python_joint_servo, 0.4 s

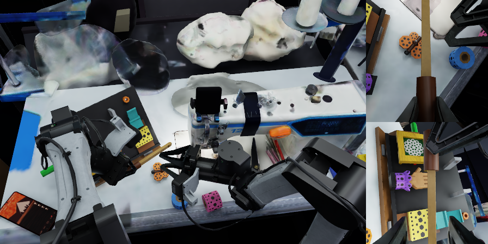R joints 38 99 27 64 -29 -75, 274 107 129, 38 92 -13, 35 -1 94, 38. L joints 19 82 66 -72 33 63, 256 197 153, 19 -51 -84, -74 -64 22, 17. Camera -95 109 820, 58 -7 -81, -13 -99 0
right.servo_j([0.666, 1.729, 0.465, 1.120, -0.510, -1.310])
right.gripper.move(0.038)
left.servo_j([0.323, 1.430, 1.145, -1.262, 0.579, 1.108])
left.gripper.move(0.017)

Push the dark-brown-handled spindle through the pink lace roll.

right.servo_j([0.671, 1.733, 0.483, 1.143, -0.536, -1.296])
right.gripper.move(0.037)
left.servo_j([0.323, 1.436, 1.147, -1.276, 0.586, 1.118])
left.gripper.move(0.000)
